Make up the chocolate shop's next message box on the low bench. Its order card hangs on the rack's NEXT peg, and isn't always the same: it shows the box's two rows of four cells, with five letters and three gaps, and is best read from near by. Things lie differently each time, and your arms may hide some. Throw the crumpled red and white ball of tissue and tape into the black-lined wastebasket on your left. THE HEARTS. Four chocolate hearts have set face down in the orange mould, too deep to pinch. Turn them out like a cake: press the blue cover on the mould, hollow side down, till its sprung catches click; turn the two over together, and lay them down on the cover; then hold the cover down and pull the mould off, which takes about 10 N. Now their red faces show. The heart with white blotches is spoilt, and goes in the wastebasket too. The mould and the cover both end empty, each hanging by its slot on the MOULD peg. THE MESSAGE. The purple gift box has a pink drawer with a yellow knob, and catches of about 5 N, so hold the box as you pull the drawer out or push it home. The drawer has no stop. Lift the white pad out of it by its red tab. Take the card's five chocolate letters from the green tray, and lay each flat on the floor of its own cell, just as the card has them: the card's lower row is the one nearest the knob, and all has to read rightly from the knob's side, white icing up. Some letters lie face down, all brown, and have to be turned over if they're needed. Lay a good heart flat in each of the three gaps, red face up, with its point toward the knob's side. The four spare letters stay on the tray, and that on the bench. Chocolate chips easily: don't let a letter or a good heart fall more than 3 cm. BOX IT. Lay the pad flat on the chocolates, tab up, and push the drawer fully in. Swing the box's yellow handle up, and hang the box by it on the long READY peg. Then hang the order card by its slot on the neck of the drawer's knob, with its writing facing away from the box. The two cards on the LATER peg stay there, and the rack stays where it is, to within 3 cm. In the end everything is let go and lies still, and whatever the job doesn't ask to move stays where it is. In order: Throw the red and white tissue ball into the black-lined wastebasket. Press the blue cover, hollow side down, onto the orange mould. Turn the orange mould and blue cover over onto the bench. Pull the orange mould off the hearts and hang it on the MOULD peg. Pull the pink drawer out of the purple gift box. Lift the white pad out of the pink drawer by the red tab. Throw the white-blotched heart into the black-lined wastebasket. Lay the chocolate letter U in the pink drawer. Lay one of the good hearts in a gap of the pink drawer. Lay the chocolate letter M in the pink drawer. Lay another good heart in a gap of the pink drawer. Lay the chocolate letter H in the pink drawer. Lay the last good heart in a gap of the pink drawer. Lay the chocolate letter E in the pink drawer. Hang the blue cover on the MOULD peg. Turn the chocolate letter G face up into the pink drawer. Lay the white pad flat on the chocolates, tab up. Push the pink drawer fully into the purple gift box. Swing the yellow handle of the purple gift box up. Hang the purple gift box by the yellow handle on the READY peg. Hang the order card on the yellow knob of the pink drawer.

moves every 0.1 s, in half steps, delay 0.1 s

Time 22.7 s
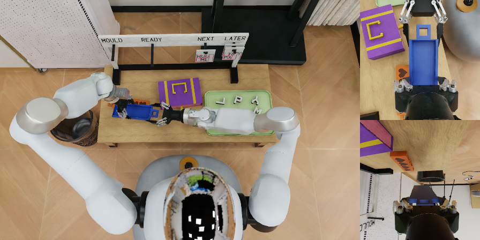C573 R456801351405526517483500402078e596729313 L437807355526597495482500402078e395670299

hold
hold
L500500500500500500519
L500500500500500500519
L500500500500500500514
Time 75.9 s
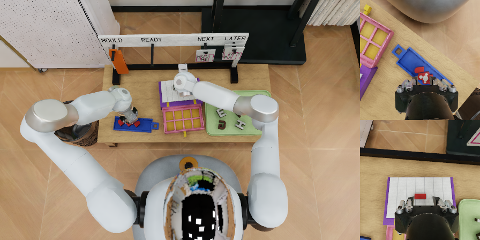C573 R502821392497594534600499510051e578724321 L431824348500600500420500440033e393681301

R593496449496494500500 L371498507
R600504444496494500500 L369498506e453514443
R598504443496494500500 L368498508e456520445
R598502443496494500500 L371498507
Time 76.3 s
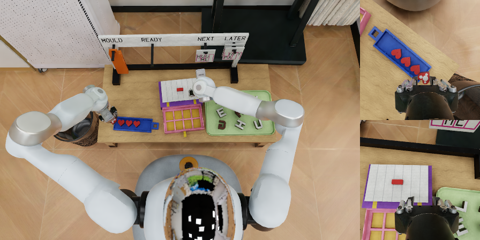C573 R523820383497595531599499513051e598720315 L406824349500600499420500441033e384682291

R600502444496494500500 L373498508
R600502444494494499500e580462451 L369500506
R600502444494494499500e574458449 L368500505
R603500448496494500500 L373500504
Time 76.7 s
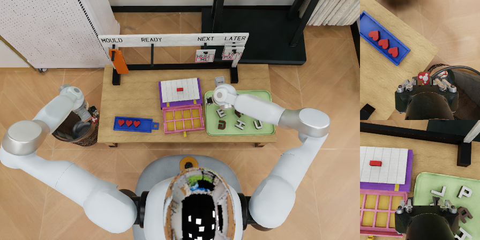C573 R544821372496596527599499517051e616715304 L381824350501600500420501440033e379685285

R604504446496496500500 L380498504e492524490
R602504445496496500500 L407498502e495518497
R599504446496496500500 L435498502
R602504445496496500500e550460434 L468498502
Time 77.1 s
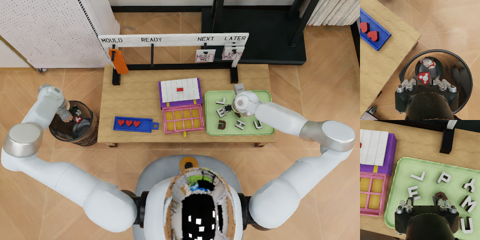C573 R566823361496597524598499520051e630709290 L361824350500600500420500440033e378689283

R602504445494496499500e543456435 L486500501
R605502447495496497500
R603504448496496500500
R595512448496498500500 Le510486514
